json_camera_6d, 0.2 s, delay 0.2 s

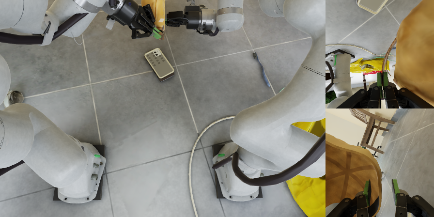R -12 -376 945, -100 0 -4, -4 -8 100, 42. L -20 -261 786, 70 36 62, 31 -93 19, 5. Camera 920, 4 -35 -94
{"right": {"position": [-0.012, -0.376, 0.945], "rotation": [0.006, -0.997, -0.077, -0.037, -0.077, 0.996], "gripper": 0.042}, "left": {"position": [-0.020, -0.261, 0.786], "rotation": [-0.645, -0.062, 0.762, 0.311, -0.931, 0.188], "gripper": 0.005}}

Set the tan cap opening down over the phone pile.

{"right": {"position": [0.010, -0.376, 0.945], "rotation": [0.007, -0.997, -0.080, -0.034, -0.080, 0.996], "gripper": 0.042}, "left": {"position": [-0.020, -0.261, 0.784], "rotation": [-0.643, -0.062, 0.763, 0.311, -0.932, 0.186], "gripper": 0.000}}
